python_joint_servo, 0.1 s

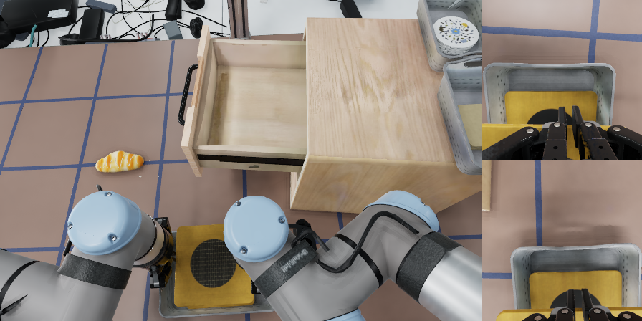R joints 126 -94 124 -120 -91 125, 253 -27 142, -1 0 -100, -100 -3 1, 10. L joints -106 -72 -135 -63 90 252, 266 156 143, 0 1 -100, 100 4 0, 10. Camera 175 -26 807, 42 4 -91, -2 -100 -5
right.servo_j([2.202, -1.638, 2.167, -2.089, -1.588, 2.183])
right.gripper.move(0.010)
left.servo_j([-1.846, -1.252, -2.358, -1.099, 1.569, 4.398])
left.gripper.move(0.010)

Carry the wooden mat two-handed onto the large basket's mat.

right.servo_j([2.204, -1.617, 2.196, -2.148, -1.581, 2.185])
left.servo_j([-1.851, -1.274, -2.392, -1.041, 1.562, 4.394])
